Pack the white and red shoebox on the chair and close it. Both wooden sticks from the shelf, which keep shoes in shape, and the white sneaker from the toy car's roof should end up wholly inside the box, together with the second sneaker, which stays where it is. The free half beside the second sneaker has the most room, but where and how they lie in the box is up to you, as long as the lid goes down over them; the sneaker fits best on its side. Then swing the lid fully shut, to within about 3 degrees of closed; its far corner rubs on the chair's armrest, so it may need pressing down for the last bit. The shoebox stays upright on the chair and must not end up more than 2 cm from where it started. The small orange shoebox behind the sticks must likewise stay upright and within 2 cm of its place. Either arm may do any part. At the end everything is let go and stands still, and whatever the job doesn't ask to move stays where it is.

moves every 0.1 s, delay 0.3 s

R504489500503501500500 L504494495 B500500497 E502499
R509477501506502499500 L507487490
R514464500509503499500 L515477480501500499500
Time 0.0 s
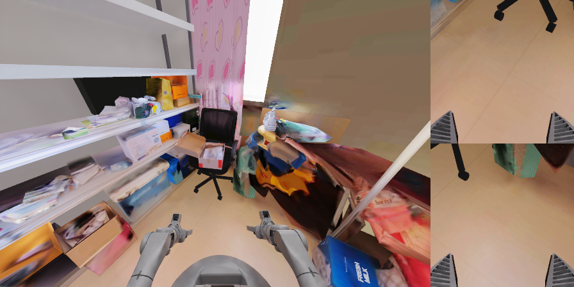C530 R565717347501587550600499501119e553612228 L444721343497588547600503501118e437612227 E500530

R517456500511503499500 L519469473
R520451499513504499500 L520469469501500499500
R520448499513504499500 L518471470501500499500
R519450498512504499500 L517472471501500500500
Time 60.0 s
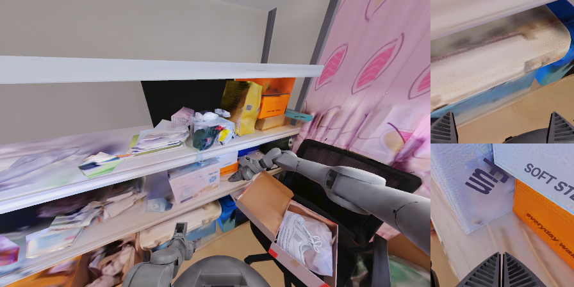C530 R523655396429569515520499598003e590575301 L464686323500585553600501500118e446600201 E500530

R500498501
R499498501
R499498501
R499498501
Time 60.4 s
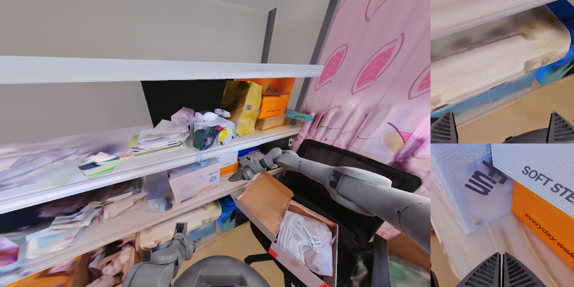C530 R524655396429569516521499598003e592575301 L464686323500585553600501500118e446600201 E500530

R499498501
R499498501
R499498502
R499498502
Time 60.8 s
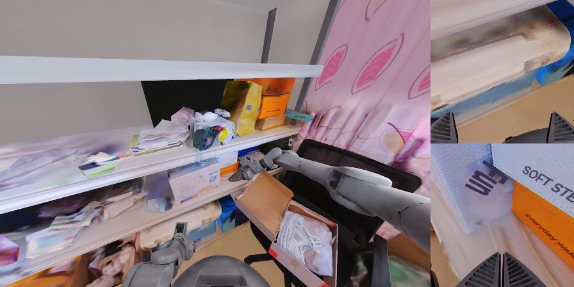C530 R524655396429569516521499598003e593575300 L464686323500585553600501500118e446600201 E500530

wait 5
R505490497500504500500
R509481495500508499500
R521472487499513497500
R526465483498517497500
R533470477498519497500
R535478472498519497500
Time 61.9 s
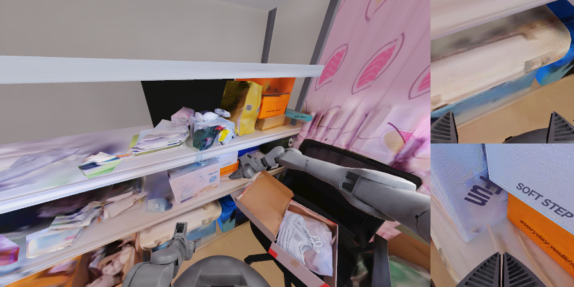C530 R525647396430568522530499595003e602573295 L464686323500585553600501500118e446600201 E500530

R536488469497517497500
R535492469498516497500
R537495469498517497500
R540498467498518498500e524478456
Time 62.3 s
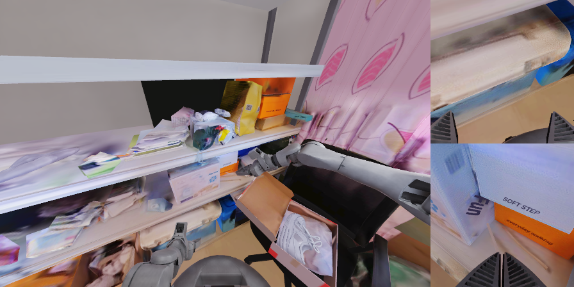C530 R535633389440570539554500584003e620565280 L464686323500585553600501500118e446599201 E500530

R544504467498519498500e522471453
R544520458496519498500
R544515465498518498500
R546525454496520500500e495532435
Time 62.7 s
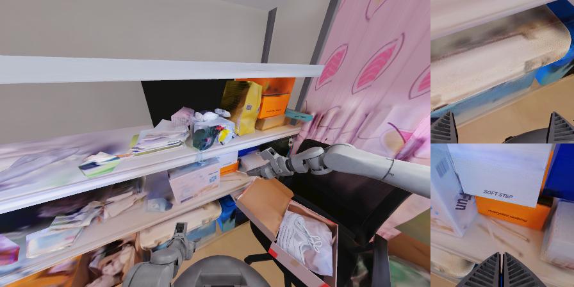C530 R550626379453570553575500567003e631557265 L464686323500585553600501500118e446599201 E500530

R557533441494525500500e486552420
R573536433493531500500e479559407
R591538428492535499500e475554398
R600540426492537499500e471543397
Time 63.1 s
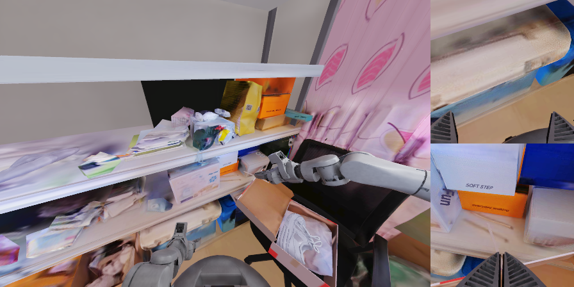C530 R557624376461569561583498556003e632557252 L464686323500585553600501500118e446599201 E500530

R589540429492533499500e471529410
R556535440493523501500e474517436
R538520460497519501500
R539516466498519500500
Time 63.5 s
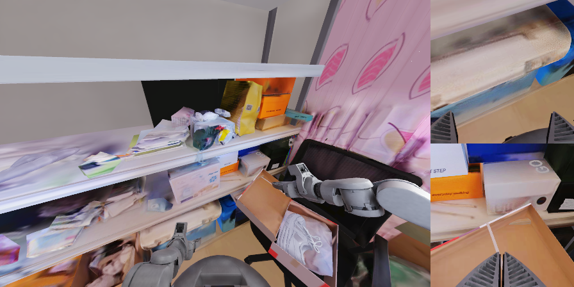C530 R583630360485570570598499522003e625573228 L464686323500585553600501500118e446599201 E500530

R538515470499519501500
R536516471500519501500
R533516475500519500500
R528517477500518500500
